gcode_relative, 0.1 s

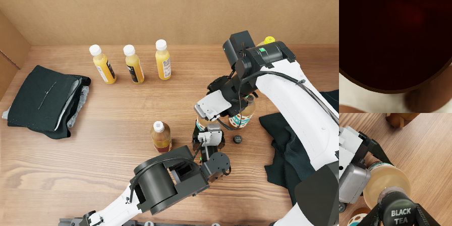R 340 -74 197, 3 39 -92, 76 59 27, 32. L 352 -66 67, 100 9 -4, 9 -100 -2, 56. Camera 49 8 752, 44 7 -89, 4 -100 -6

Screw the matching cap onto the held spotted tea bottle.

T1 G91 G1 X0.0 Y0.0 Z1.9 A0.1 B-0.3 C0.0 S24.8
T2 G91 G1 X0.0 Y0.0 Z0.0 A0.0 B0.0 C0.0 S43.5
